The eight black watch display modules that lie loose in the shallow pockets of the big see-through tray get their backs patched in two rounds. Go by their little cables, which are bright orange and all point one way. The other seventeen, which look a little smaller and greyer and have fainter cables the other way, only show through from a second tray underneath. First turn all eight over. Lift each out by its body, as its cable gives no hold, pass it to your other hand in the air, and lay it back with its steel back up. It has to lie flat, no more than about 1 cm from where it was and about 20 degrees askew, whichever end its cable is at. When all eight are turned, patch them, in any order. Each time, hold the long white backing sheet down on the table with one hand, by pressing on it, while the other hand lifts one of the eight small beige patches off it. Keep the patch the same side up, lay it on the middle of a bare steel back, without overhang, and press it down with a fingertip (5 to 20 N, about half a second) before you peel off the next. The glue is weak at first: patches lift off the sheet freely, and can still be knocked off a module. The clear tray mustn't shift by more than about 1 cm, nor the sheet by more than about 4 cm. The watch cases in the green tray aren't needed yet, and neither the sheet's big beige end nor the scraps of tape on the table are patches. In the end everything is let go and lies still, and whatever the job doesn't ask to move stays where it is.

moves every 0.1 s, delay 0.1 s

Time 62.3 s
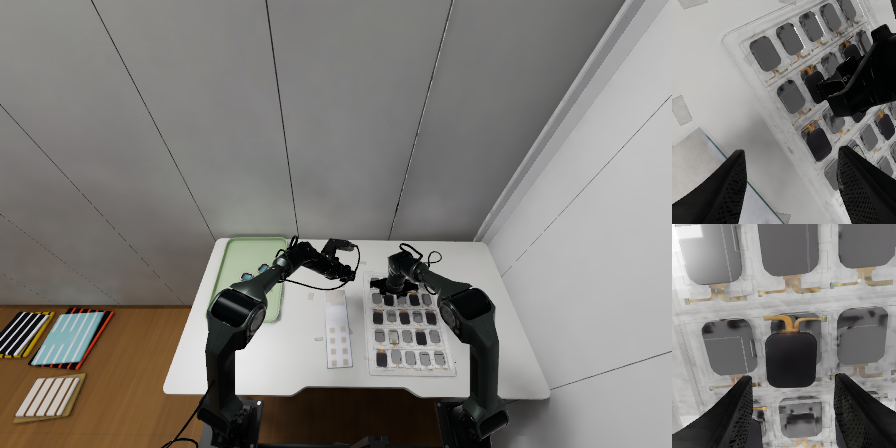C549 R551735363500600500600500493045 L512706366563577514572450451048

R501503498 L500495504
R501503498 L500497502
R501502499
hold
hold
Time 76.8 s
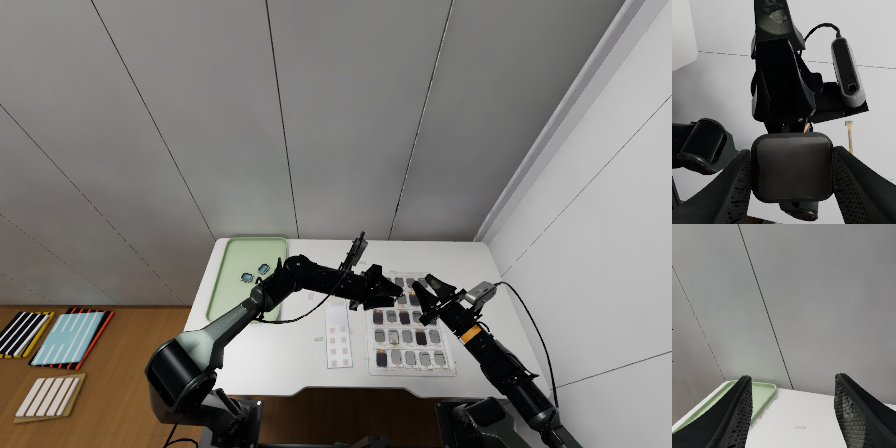C549 R553650334447501585582527551046 L536644317596524488525403503042

R523519527490513495500 L506520514516507507504
R524522527489513495500 L507523516517508507500
R521520523491512495500 L506521514515507506490
R522523521489512495500 L507524515516508507490
R522526521488512493500 L508526517517509508490
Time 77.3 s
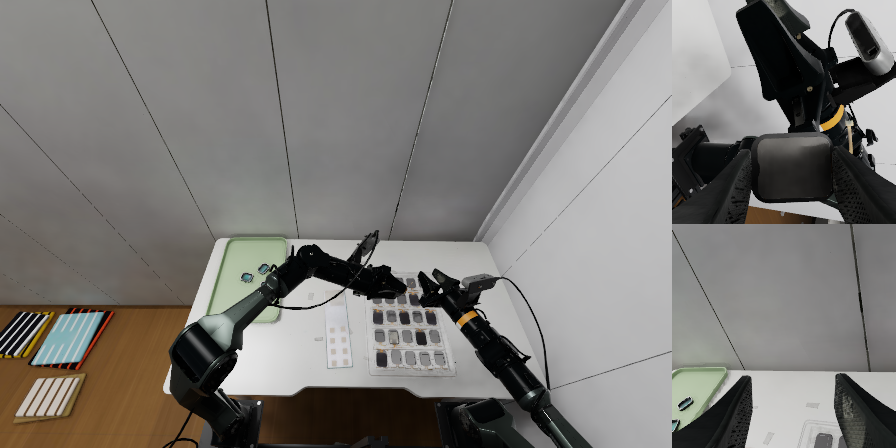C549 R562659344463518591591528532046 L539651324593534485531407481042

R520522517489510494500 L506522514515508507504
R520526515488510494500 L506526515515508507500
R520531515486510493500 L507528517516509507490
R517524512488508494500 L505524514514508506490
R517527509487508494500 L506527514515509507504
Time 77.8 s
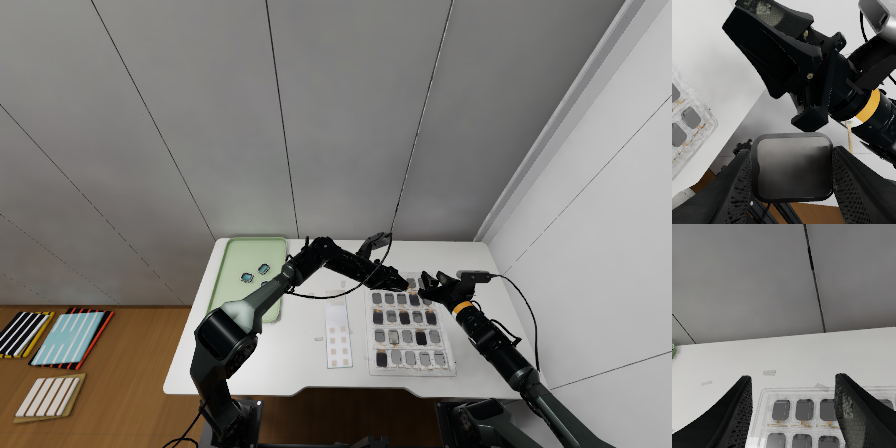C549 R569672351477539589596524514046 L543660332588545485536416459042

R517531507485508494500 L507530516517510508500
R514525505488506495500 L505525512514509507490
R514529503486506494500 L506529513514510507490
R513533501484505494500 L507533514516511508490
R511526501487504495500 L505526511513510506504
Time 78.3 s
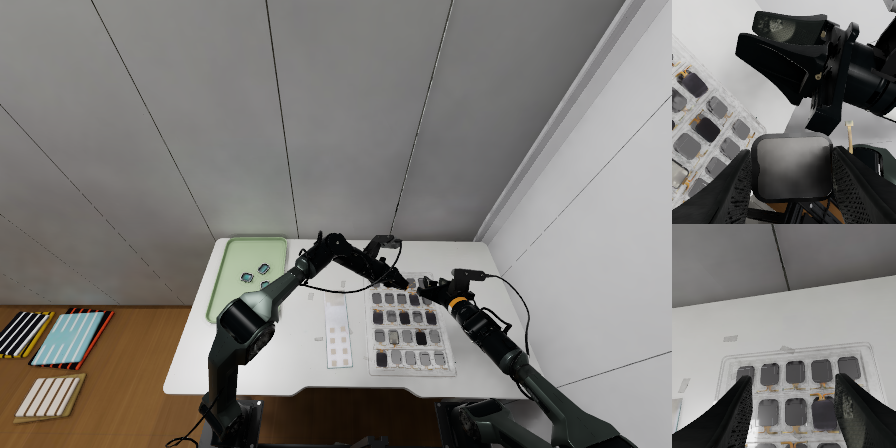C549 R574684353487555582598520503046 L546670339583554486537427442042

R510527498485503495500 L505530512514510507500
R509530496483503494500 L505533514515511508490
R508525496486502495500 L504527511513510507490
R507527492485502495500 L504531512514510507504
R505529490483501495500 L504535513515511508500
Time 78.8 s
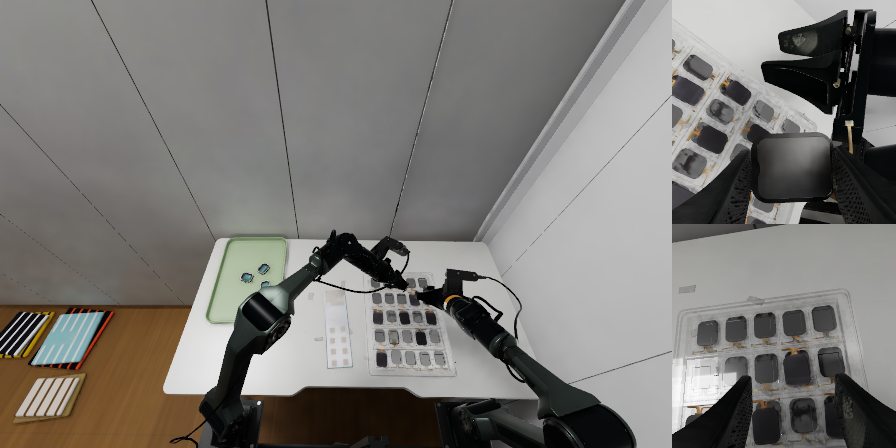C549 R577697351495573568599512495046 L549682346577563487535443425042

R504524492486501496500 L503529511513510507490
R502525489485500497500 L503532512513511507490
R501527486483500497500 L503535514514512508490
R501523488485500497500 L502530511512510507504
R500523485484499497500 L501533511513511508500
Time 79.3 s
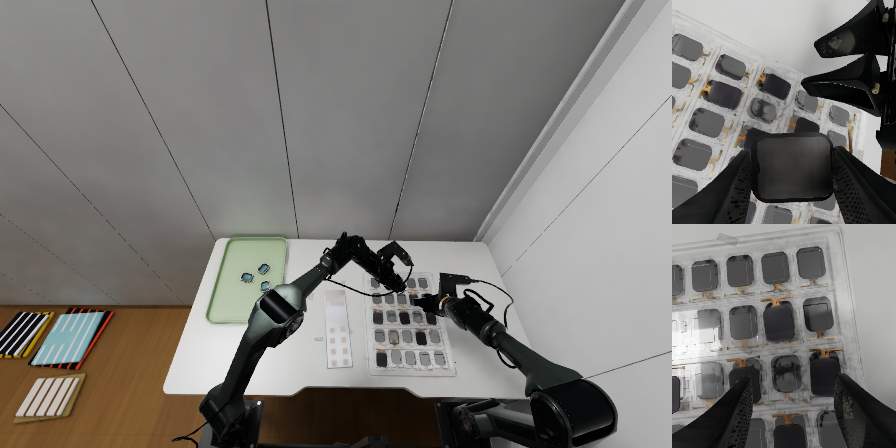C549 R578710346500588548600505491046 L551696353569572490527462411042

R499525483483498497500 L501536512514512508490
R498521485485498498500 L501531511512511507490
R496521482484498499500 L500534511512511508490
R494522480483497499500 L501537513513511508504
R494520482485497499500 L500533511512511507500
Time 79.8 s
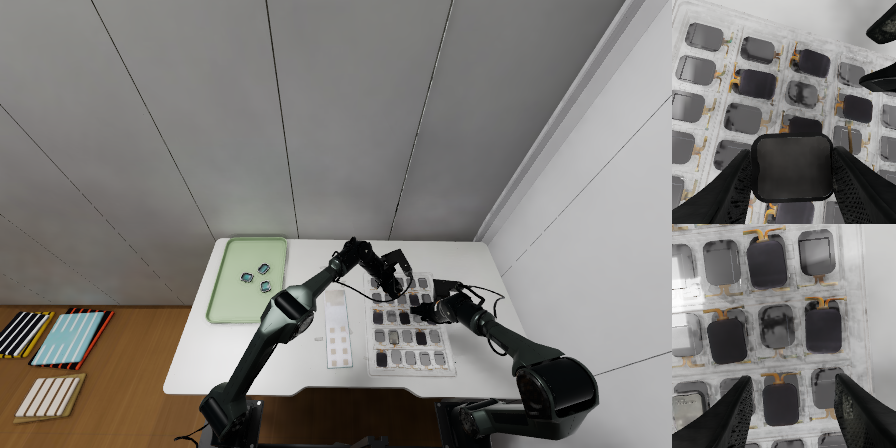C549 R578720339502596527600500492046 L552709358561579493516479404042

R494521480484497500500 L499536510512511507490
R494520481485497500500 L499536510512511507490
R494518481486496500500 L500533510512510506490
R495512486490497501500 L500524508509507505504
R496512491493498501500 L500519506506505503500
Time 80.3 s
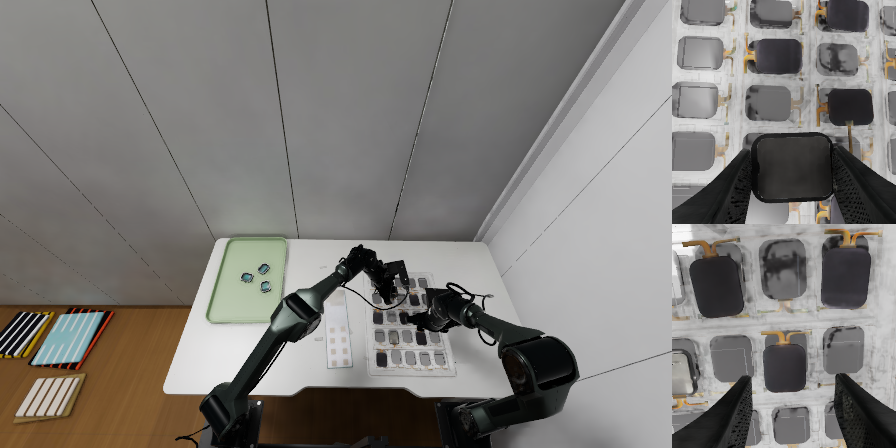C549 R576729331501600508600500496046 L552724362553585496503493400042

R497512494495499500500 L500516504505503502490
R498513495496499500500 L500515503504502501490
R499511496497499500500 L499515502503502502490
R499510497 L498515501502502502504
R499509497 L498514500502502502500
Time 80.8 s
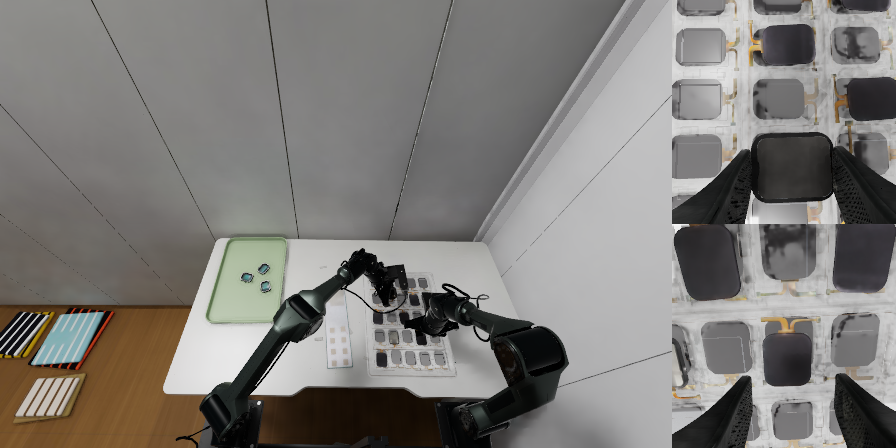C549 R575733328501600501600499497046 L552730363552585498500498400042

R499509497498499501500 L498512500502502502490
R498508497 L498512500502502502490
R499508497 L498513499502502502490
R499505498 L498510499501502502504
R500503499 L498508499
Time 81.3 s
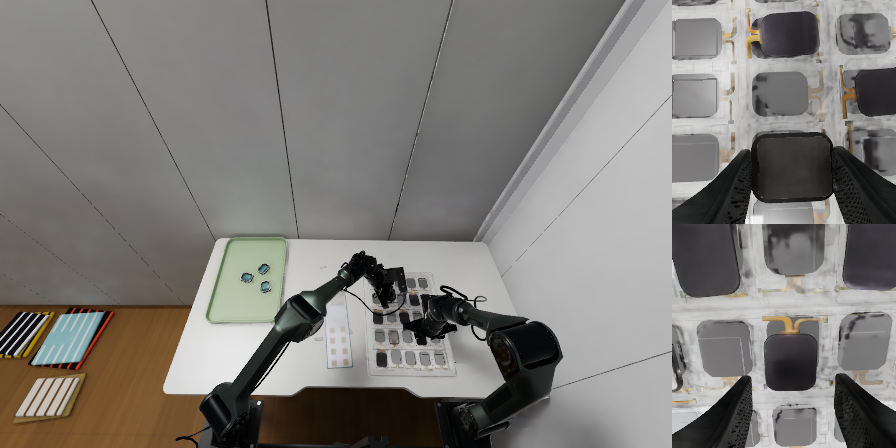C549 R575736328500600499600500498046 L552733364552586499499500400042

R500502499 L498505499501501502490
R500502499 L498502499
R500502499
R500501499 L499501499501501501504
L499500500
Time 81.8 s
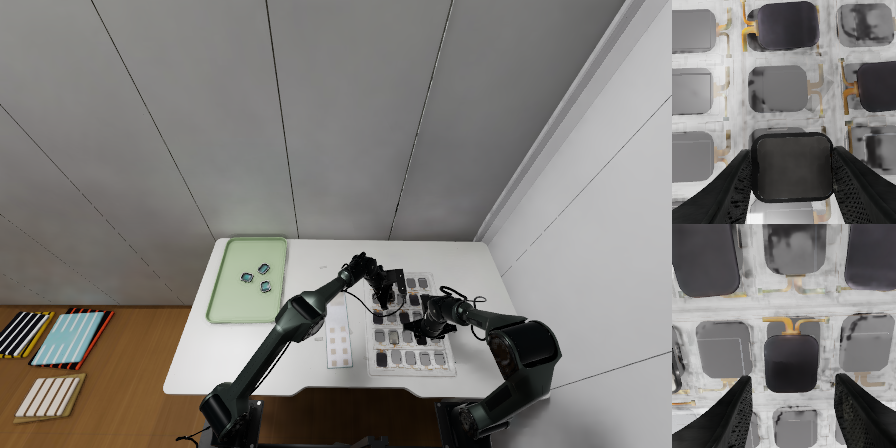C549 R575737327500600499600500498046 L552735364551586499498499400042

L499499500501500500490
hold
hold
L501497501500500500504
L501498501
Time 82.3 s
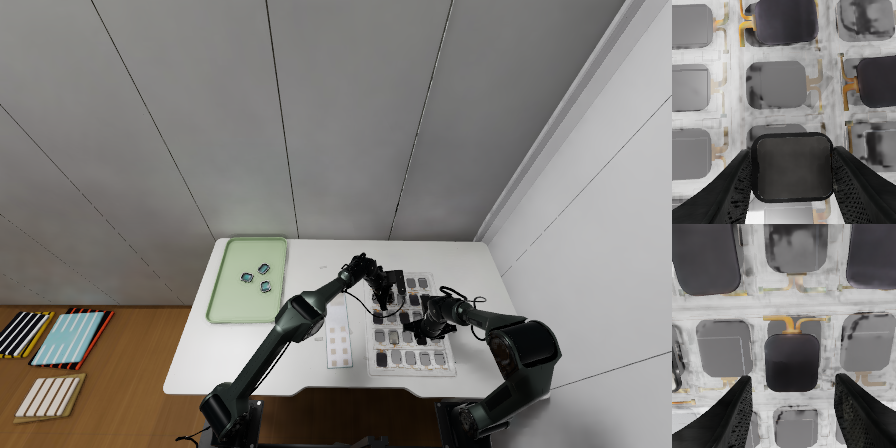C549 R575737327500600499600500499046 L552736363550587499498500400042

L500498500500500500490
L499501498
L499502498
L500501498499500500504
hold
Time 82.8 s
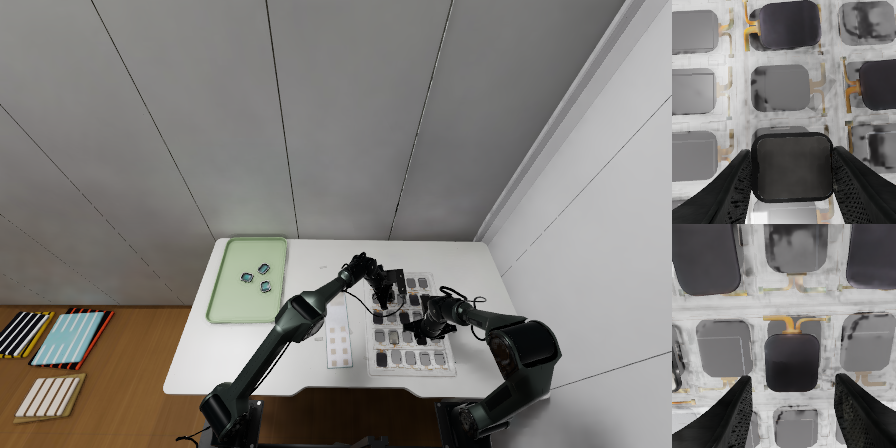C549 R575737327500600499600500499046 L552735364550586500498501400042

R500505500 L500507499499500500490
R500509500499501500500 L500512498
R500511500 L501515498499501501490
R500509501 L501516499499500501504
R500507501 L502514500
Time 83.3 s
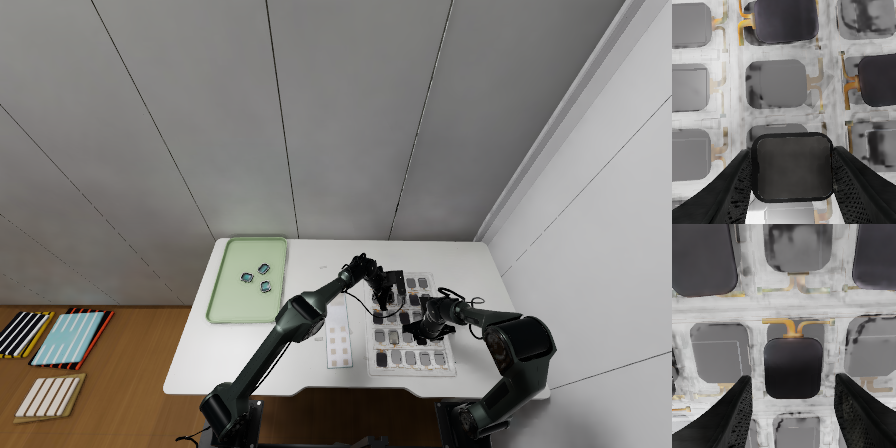C549 R574740327500600498600500499046 L552737363549587499497500400042

R500506501 L502511501500500499490
R500507501 L502509502
R501507501 L503510503501500499504
R501505500 L502510502
R501503500 L501508502500499499490
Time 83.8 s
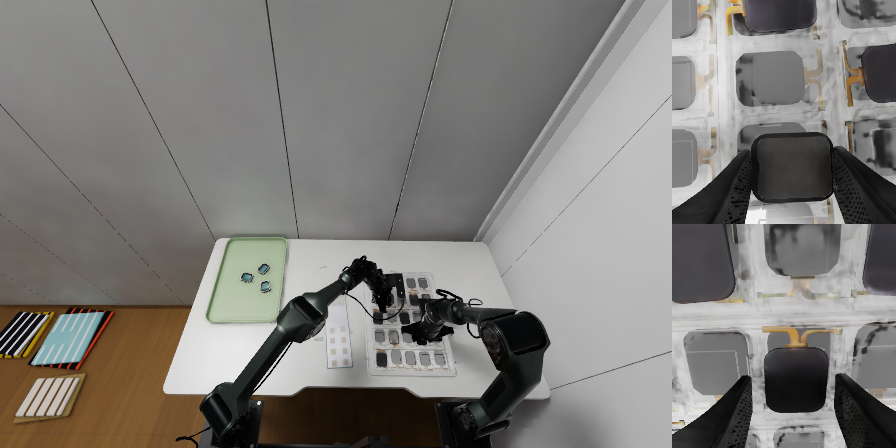C549 R574743327500600498600500499046 L552741363549587498496499400042

L502504503
L502502503
L502502502500499499504
L502502502
L501502502500499499490
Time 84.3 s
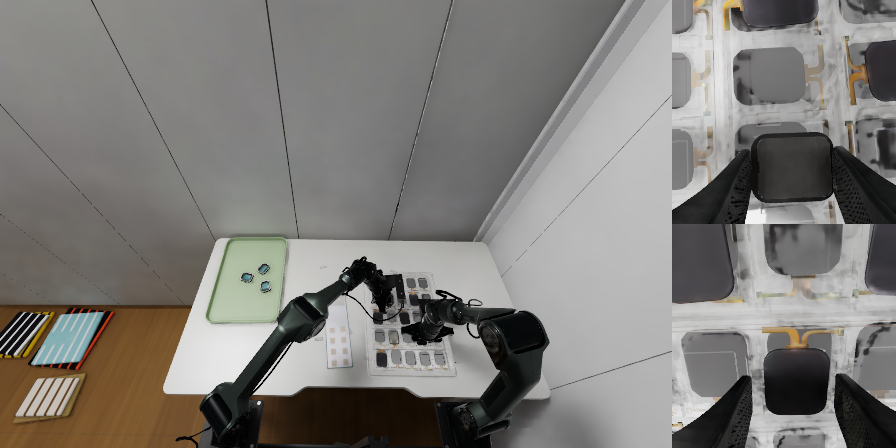C549 R574743327500600498600500499046 L552742363549587498496500400042

L501501502
hold
L500501501500500500504
hold
L499500501500500500490
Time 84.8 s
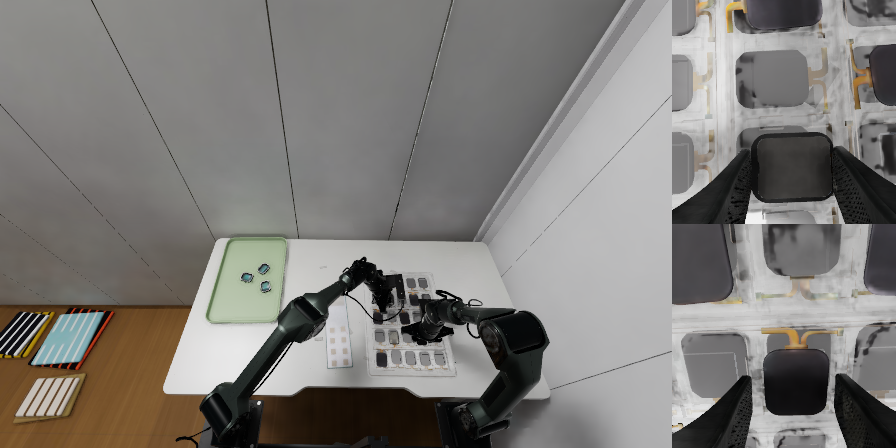C549 R574743327500600498600500498046 L552742363550587498497500400042

hold
hold
R500500500500500500480 L499500500500500500514
R500500500500500500480 L499500500500500500506
R499500500500500500491
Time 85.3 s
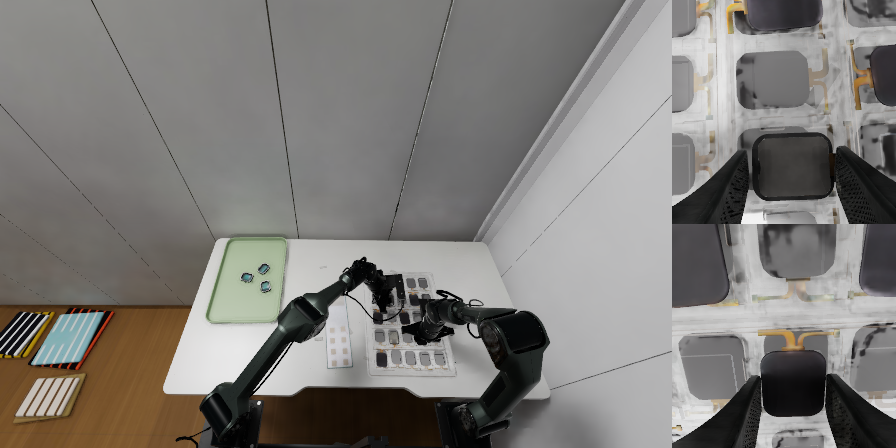C549 R575743327500600498600500497035 L552742363550587498497500400047

R499500500500500500494
R499500500500500500494
R499500499500500500494
R499500500500500500504
L499494500
L499487500
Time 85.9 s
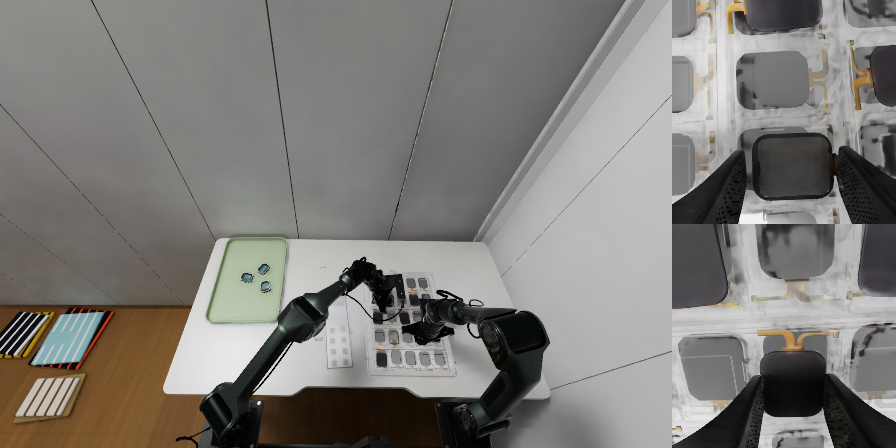C549 R575743327500600498600500497033 L552742363550587498497500400048

R500493500500500500490 L499474499498498499500
R500486500 L499461498496496498500
R498474505504499500504 L496446495491491496500
R495463512508498500500 L494438492487488494500
R491456520515497501500 L491435489483485493500
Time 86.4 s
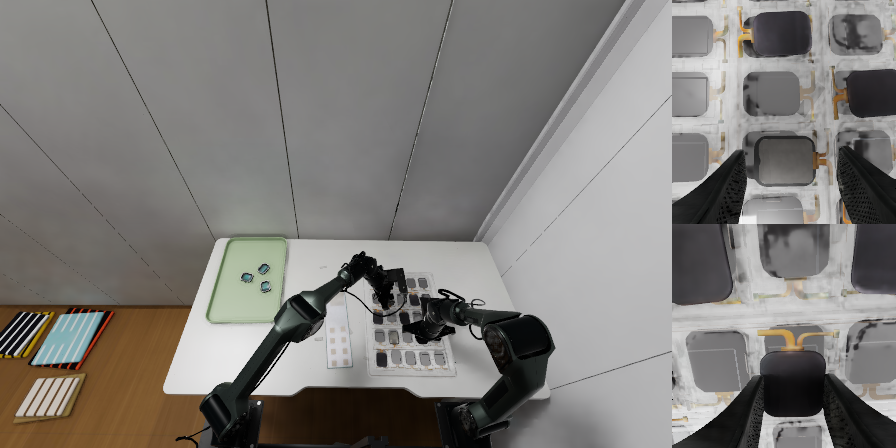C549 R574739328499600501600501497033 L552731362552585497502495400048

R488453525520495502500 L490436486482484492500
R486453526523494503500 L488439483481484492500
R485454525523494503500 L488441481480485492500
R483454524524494504500 L487443479480485492500
R482454522525494505500 L487444477480485492500
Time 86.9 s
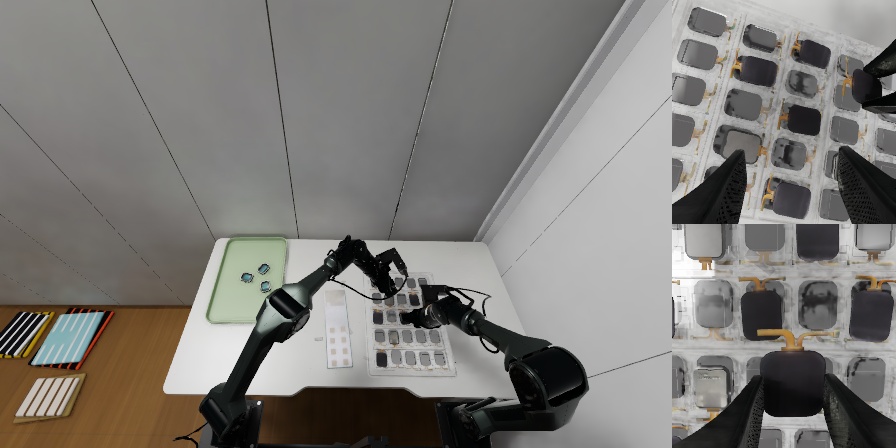C549 R569722337495596527600504503033 L548706357563577491522471407048

R481453518525493507500 L486445476479486491500
R479453516525493507500 L486446475479486491500
R478451513524492508500 L485447474479487491500
R477450510524492509500 L485448473479487491500
R477449507524491509500 L485450472479488491500
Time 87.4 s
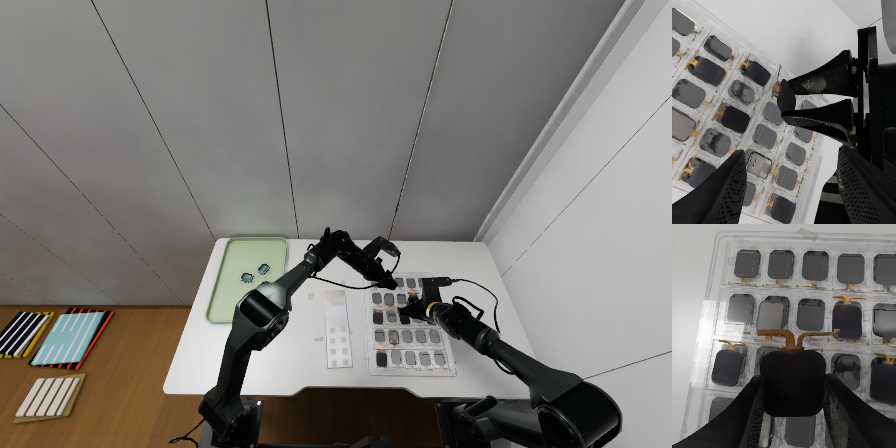C549 R562705343483582555598511514033 L542684348574566485535444425048

R476448503524491510500 L484451471479488491500
R475447499523491511500 L484453470478488491500
R475446496523490511500 L484454469478489491500
R475446492522489512500 L484455469478490490500
R476446489522489512500 L483457468478490490500
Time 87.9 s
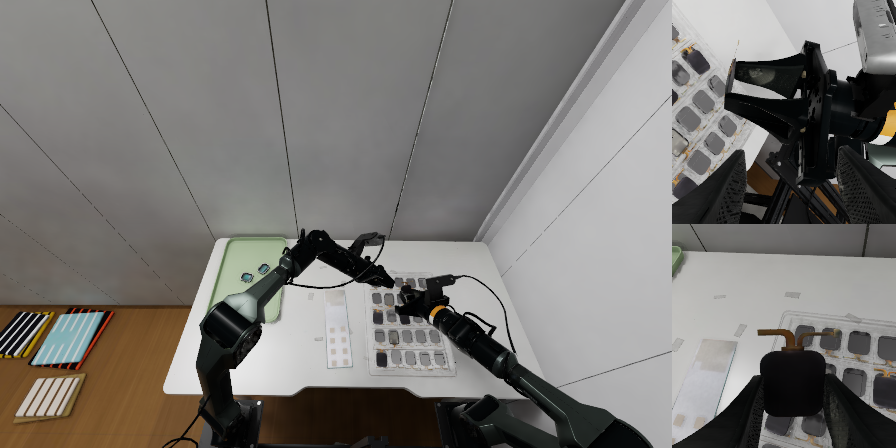C549 R552687344465558574594518530033 L535666337584552483539421452048

R477446484522488512500 L483459468478491490500
R477446480521488512500 L484461468478491490500
R478447476521488513500 L485463468478492490500
R479447473521487513500 L485465467478492489500
R482451471519488512500 L490471471480493490500
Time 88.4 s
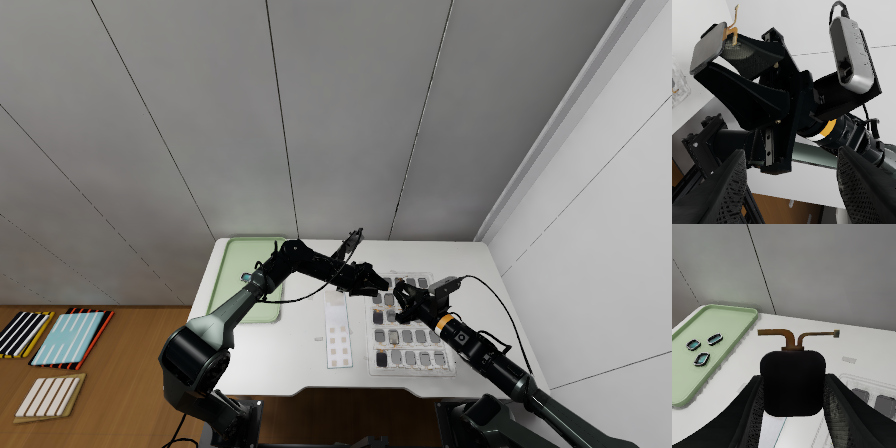C549 R544670338447533578585522548033 L529652326592537484534408481048

R485454469518488512500 L495476474482494491500
R489463475514490509500 L498482482487495494500
R491466474513490509490 L500489490493497496500
R492468474512490508490 L502493495497499498500
R493470474511491508504 L502496497
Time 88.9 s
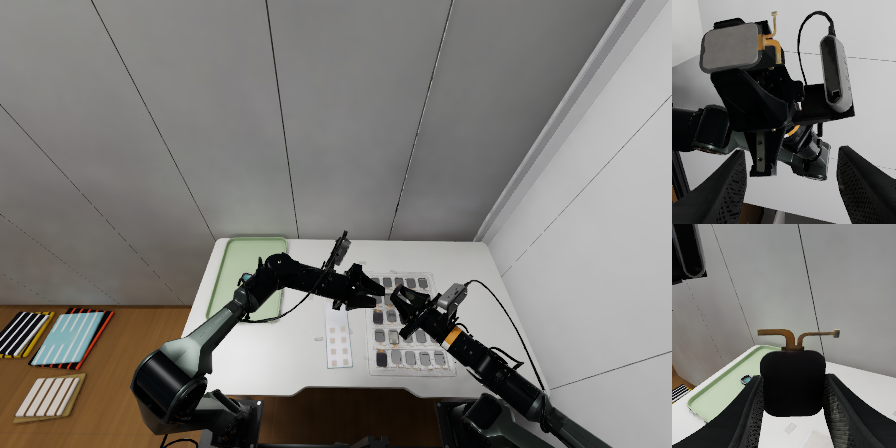C549 R537654326431507573572523566033 L525643317596524486525403506048

R495475479509493506500 L502496497
R496479482508494505500 L502496496
R498481484507495505490 L502496496
R499483485507495505490 L501496497
R499484486506496504504 L500497498
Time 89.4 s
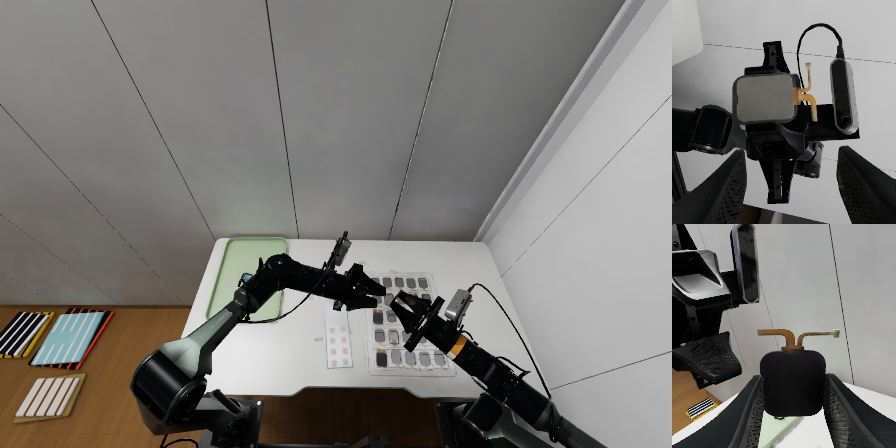C549 R535648319425496566564522574033 L526643316596523486524403507048

R499485487506496504500 L500497499
R499486489506497503500 L500498500
R500486489506497503490
R500486489506497503490
R501487491505498503504
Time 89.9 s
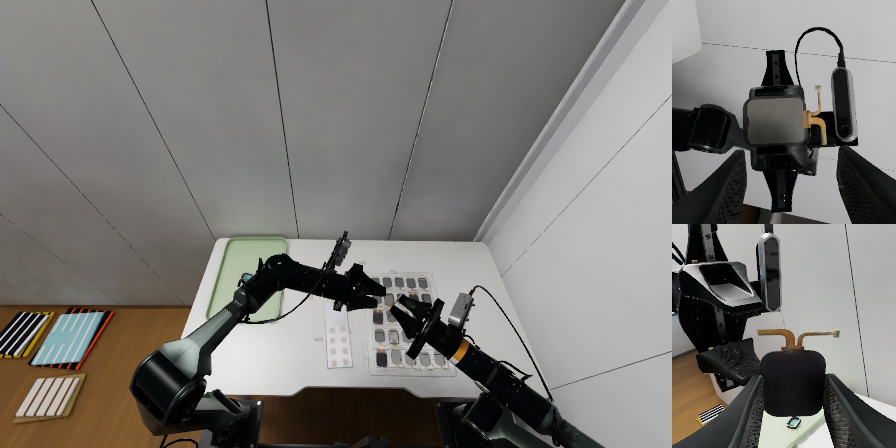C549 R534645316422490562560520578033 L526643316596523486524403507048

R501489493504498502500
R501491495503499501490
R501491496503499501490
R502491496503500501504
R502491497
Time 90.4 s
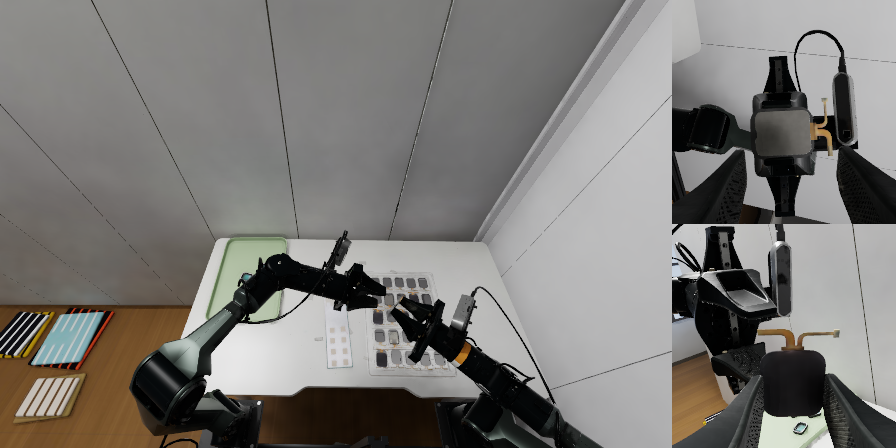C549 R534644314421488560558520579033 L526642316596523486524403506048

R501493498
R501495499501500501490
R501496500
R501497500500500501504
hold
